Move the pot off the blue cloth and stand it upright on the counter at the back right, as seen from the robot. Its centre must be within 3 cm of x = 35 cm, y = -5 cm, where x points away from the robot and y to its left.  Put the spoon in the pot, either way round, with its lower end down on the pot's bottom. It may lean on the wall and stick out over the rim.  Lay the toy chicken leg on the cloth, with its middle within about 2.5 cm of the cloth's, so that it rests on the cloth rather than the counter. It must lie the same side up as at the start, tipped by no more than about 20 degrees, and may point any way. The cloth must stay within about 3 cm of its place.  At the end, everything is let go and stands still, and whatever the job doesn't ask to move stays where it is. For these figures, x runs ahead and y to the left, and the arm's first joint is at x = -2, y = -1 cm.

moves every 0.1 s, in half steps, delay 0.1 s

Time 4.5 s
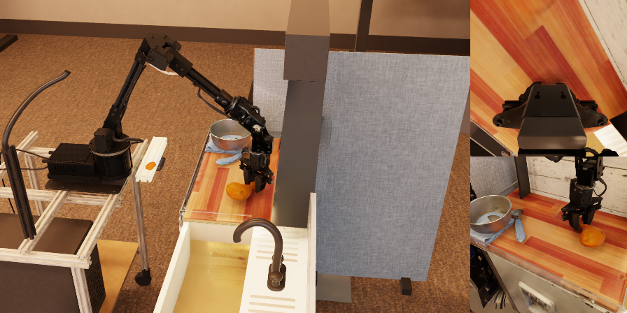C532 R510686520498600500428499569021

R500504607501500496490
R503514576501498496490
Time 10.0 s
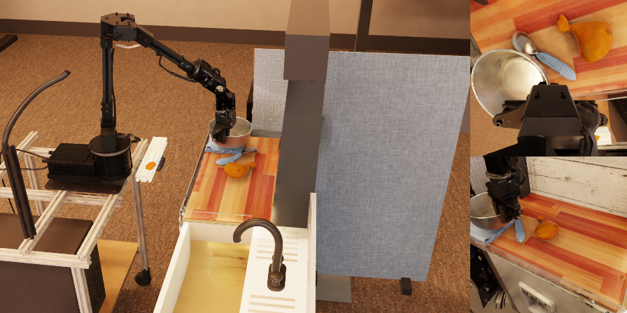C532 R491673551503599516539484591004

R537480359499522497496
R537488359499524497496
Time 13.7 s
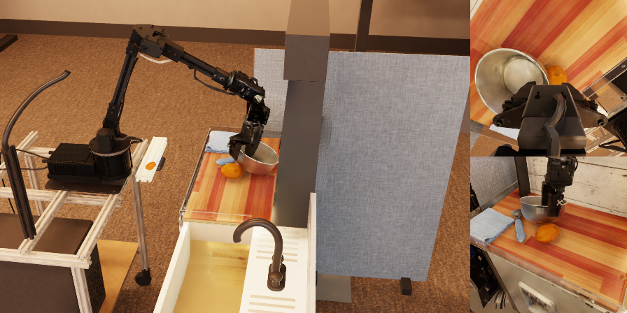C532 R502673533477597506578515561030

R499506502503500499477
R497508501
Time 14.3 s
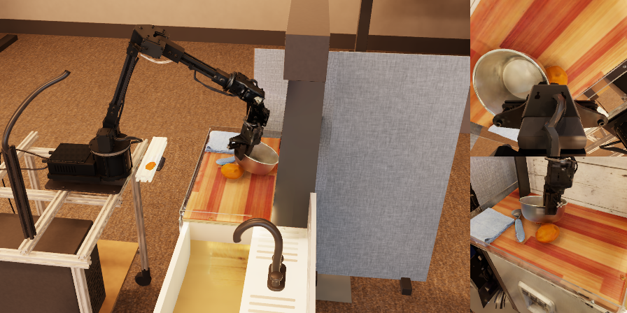C532 R502674533477597506578515561004

R496504502
R498504503
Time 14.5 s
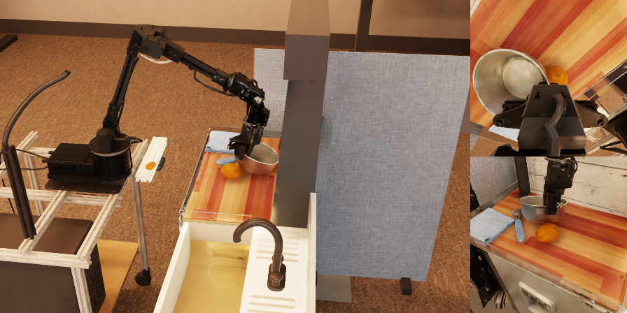C532 R502674533477597506578514561004

hold
R503484492501498498496
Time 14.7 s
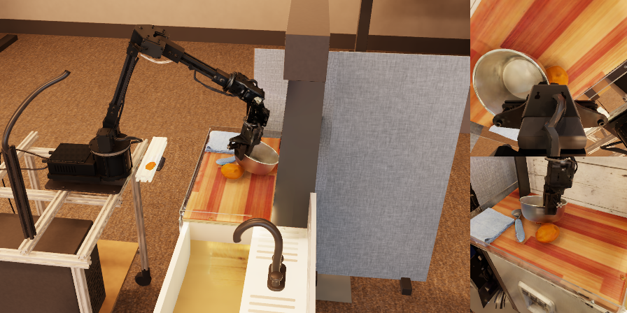C532 R502674533477597506578514561004

R507466485501498496496
R513462451503490481496
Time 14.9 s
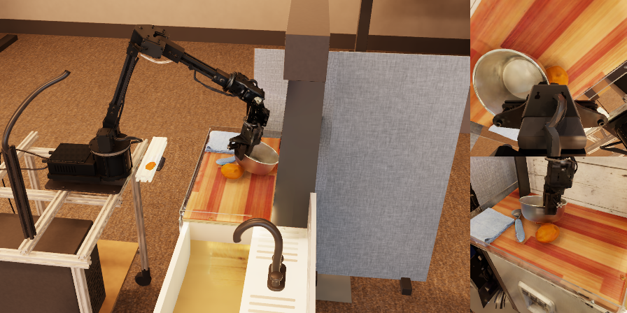C532 R502674533477597506578514562004

R515464414506486468496
R513470389506490458496
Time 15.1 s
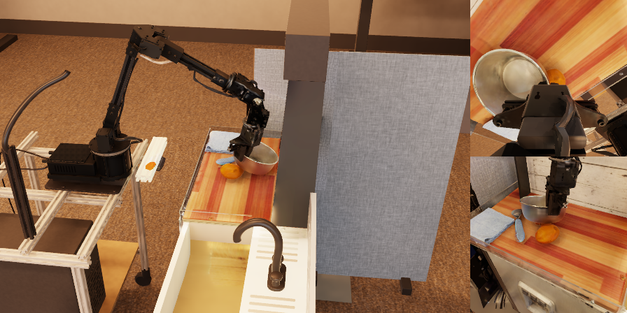C532 R502673528480598507573510568004

R510480382506490454496
R503506392506492466496
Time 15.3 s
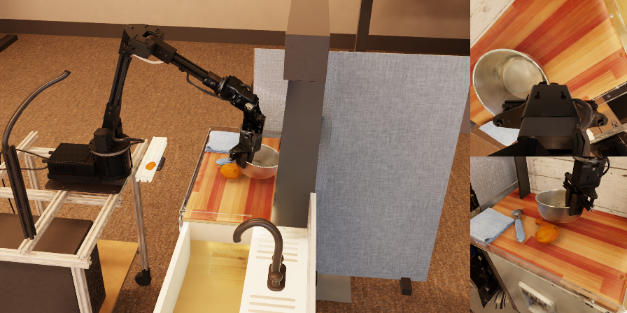C532 R503672518494599510569496572004

R503524397503498473496
R501542432502502487496
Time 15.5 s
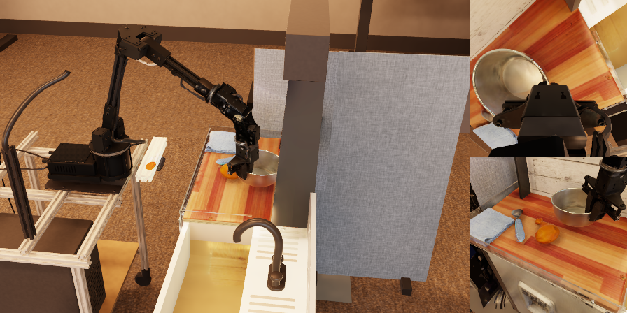C532 R504672508506599512565486575004

R501550462
R502544487
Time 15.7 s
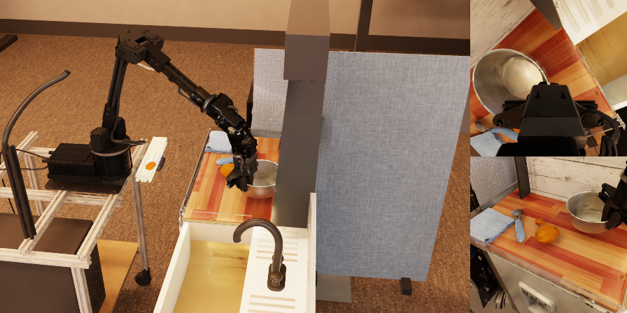C532 R504677501511599512566484573004

R505526496
R507506497498498496526
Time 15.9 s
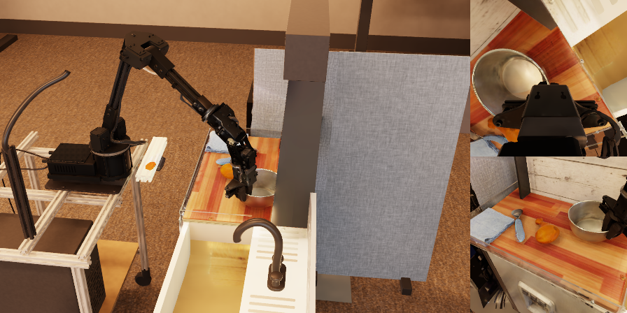C532 R504681500511599513566483573004

R502502497498498499526
R501502498499500502518
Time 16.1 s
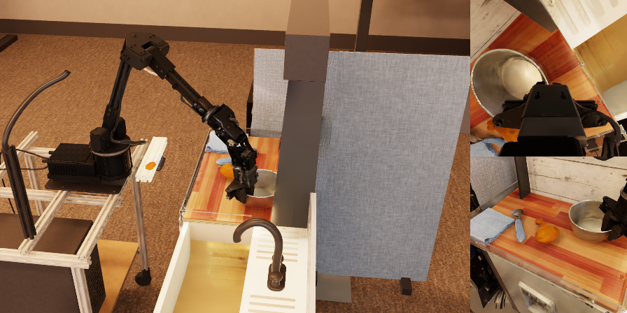C532 R504682500511599513566483573018

R507494497
R505494496
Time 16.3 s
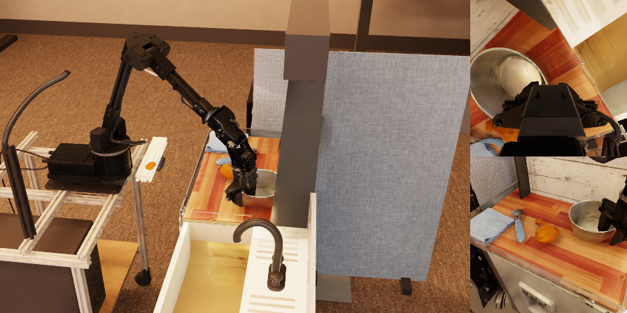C532 R504682500510599513566484573029

R505494496
R504494498
R503496499
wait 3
R498478499
R498456499
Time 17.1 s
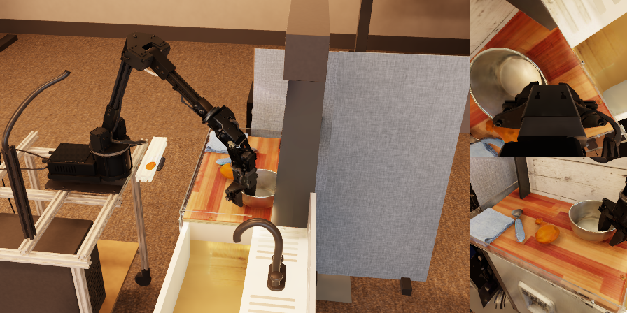C532 R504682500510599513566484573029

R498440525497476498513
R502430549493454496513
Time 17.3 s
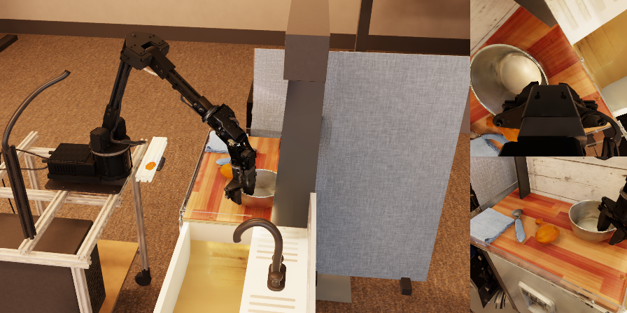C532 R503680501508599514565484575032

R504450574491430496507
R503472588489416498500
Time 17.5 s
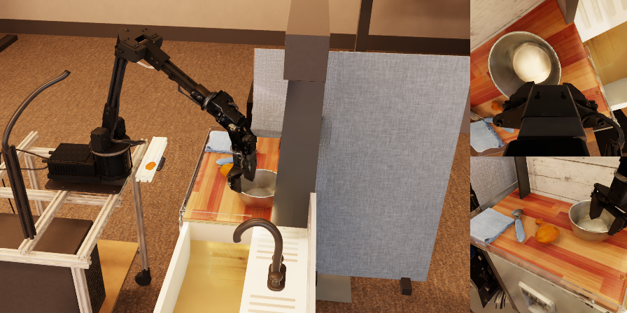C532 R504672508508599512543486589041

R502488589491410499500
R498498584490410501500
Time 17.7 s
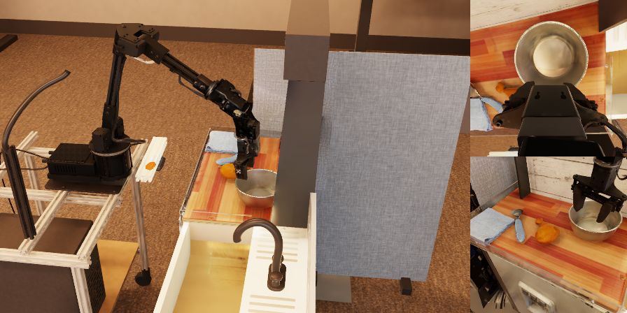C532 R504671514506599511520488597041

R497502582489412502500
R498502584490412501500
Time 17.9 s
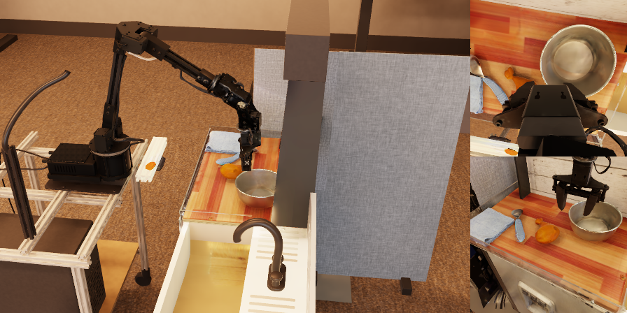C532 R505671522504600508488492599041

R498514587490412501500
R498522587488412500500
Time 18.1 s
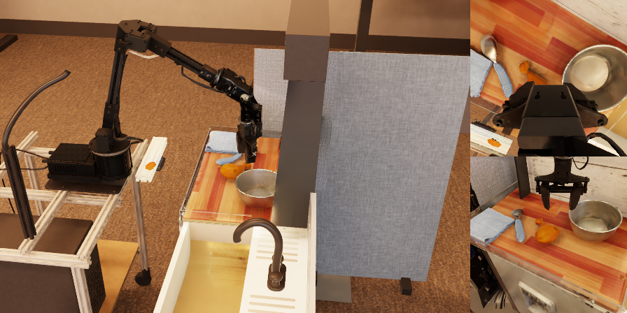C532 R505671530502600505457496590041

R497540563492434502500
R498554537494452501500
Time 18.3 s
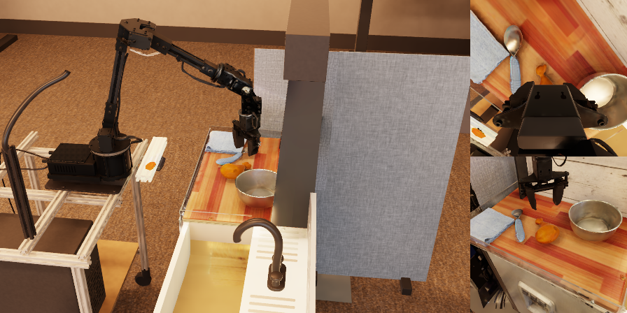C532 R505672539503600502429501570041

R494542513496476502500
R493520503498494503500
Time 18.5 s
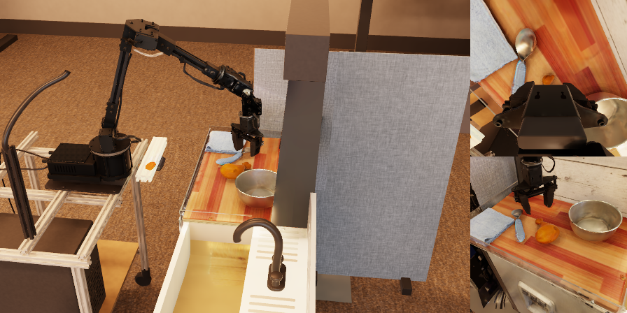C532 R505677541501600500423501563041

R498504499
R498504499
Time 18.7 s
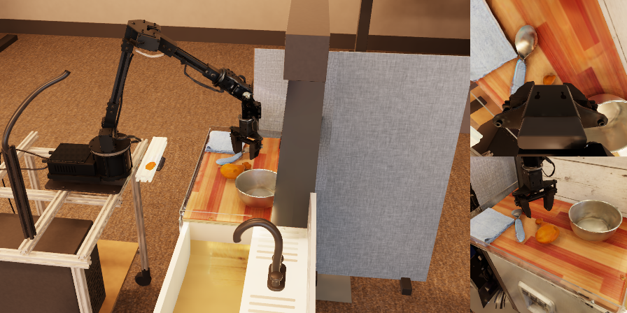C532 R505678540501600500423501563041

R498504499
R498504499
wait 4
R498524499
R501546498
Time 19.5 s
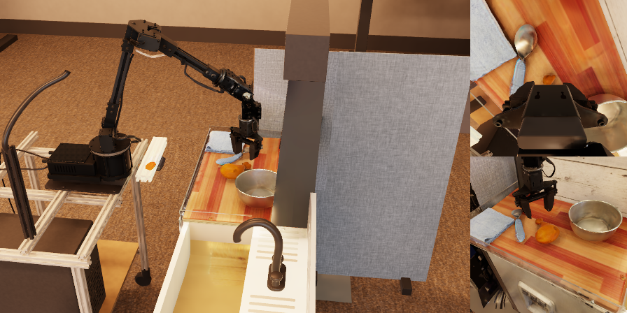C532 R505679540502600500423502563041

R497550498
R497542498
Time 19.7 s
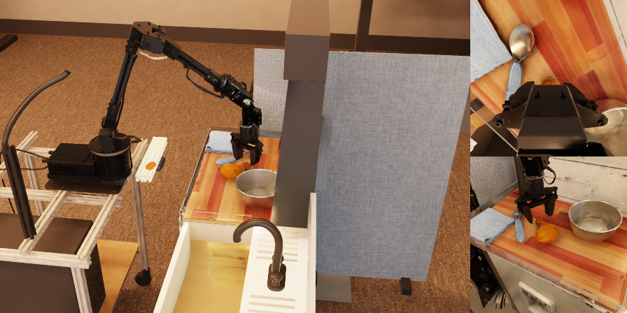C532 R505684540501600500423501563041

R497522498500500500460
R498508499500500500460
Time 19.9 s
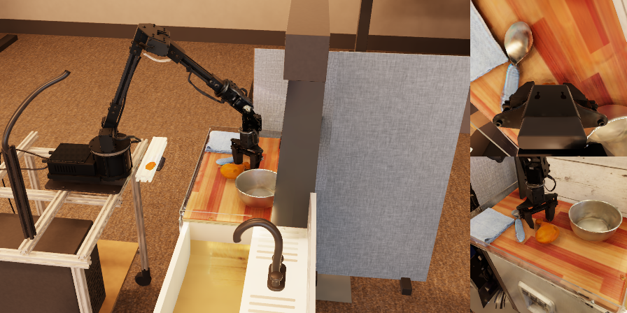C532 R505686540501600500422501563034

R500500500502500501473
R499498497500500500479
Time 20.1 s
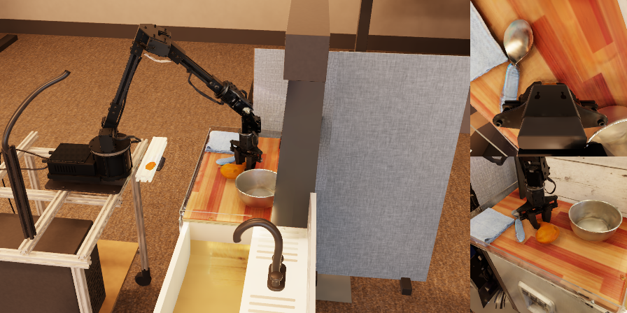C532 R505687540501600500422501563021

R500498500500500500479
R500500500500500500479
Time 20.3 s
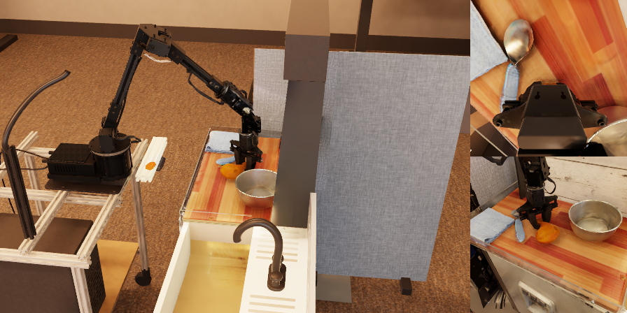C532 R505687540501600500422501563021

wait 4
R497476508
R497452515500502500490
R490452563500524500490
R484456609501546498490
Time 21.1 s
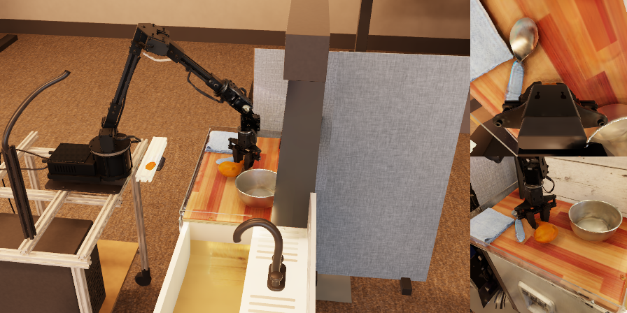C532 R503685542499600500425499567021

R481474640501550498490
R479490646501554498490
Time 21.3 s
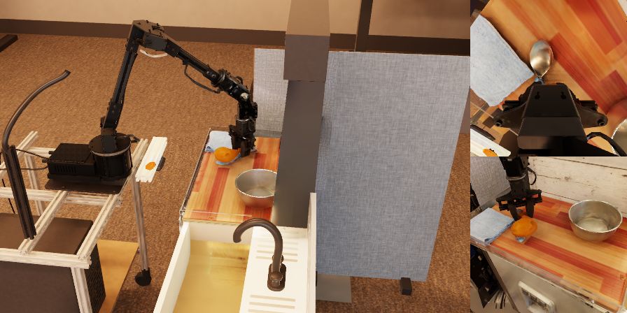C532 R501682553499600500441500581021

R481510614500536500490
R483524585500516500490
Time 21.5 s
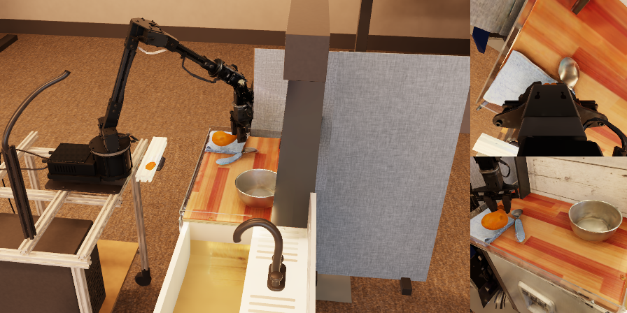C532 R500680567502600501457500590021

R489530543499508502490
R495526518
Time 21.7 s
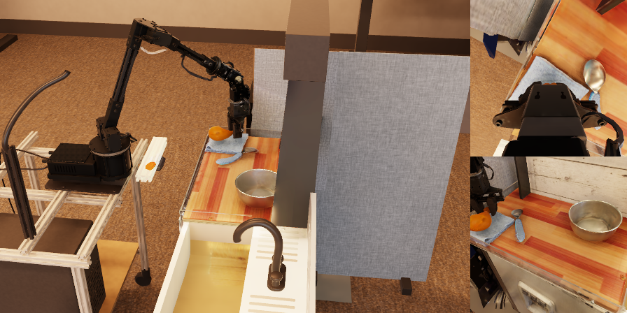C532 R497683574500600500462500592021

R503512507501500498514
R502504504501500498512
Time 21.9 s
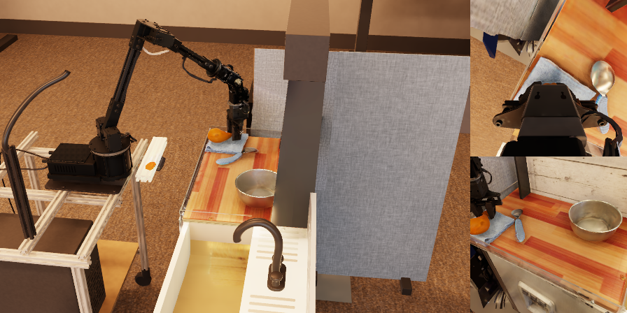C532 R497685575499600500462500592022

R505498503501500498510
hold
